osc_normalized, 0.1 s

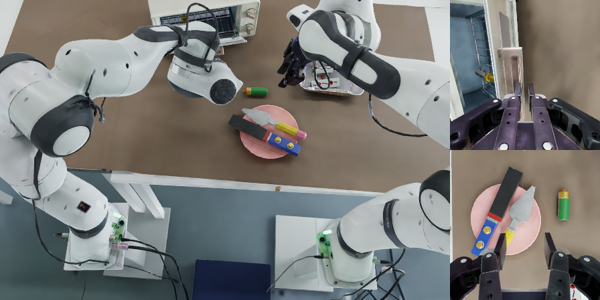R 386 -143 221, -10 32 -94, 99 5 -9, 46. L 517 90 110, 75 20 -63, -62 -14 -77, 13. Camera -223 -1 1111, 38 1 -92, 7 -100 2

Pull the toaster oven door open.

[0.002, 0.021, -0.003, 0.018, 0.001, 0.017, -0.05, -0.003, -0.001, -0.008, 0.001, -0.014, 0.005, 0.71]
